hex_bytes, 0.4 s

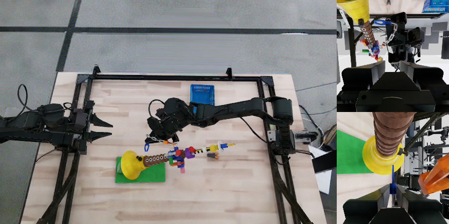R -75 881 279, -82 43 -38, -46 -89 -3, 10. L -210 796 294, 97 23 -2, 2 0 100, 24. Camera 1045, 0 91 42, 100 0 0

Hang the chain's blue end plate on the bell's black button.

8D49008F3780853A7DFFF800800800800800800AE0
